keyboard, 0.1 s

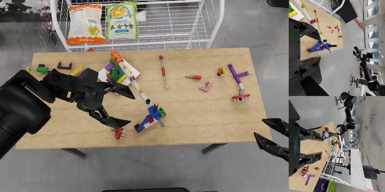R 337 614 157, -75 22 62, 63 0 77, 46. L -35 646 219, 82 56 -10, -14 3 -99, 72. Camera 846, 0 92 38, 100 0 0

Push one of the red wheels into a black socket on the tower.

L> a10 f10 s2 z14
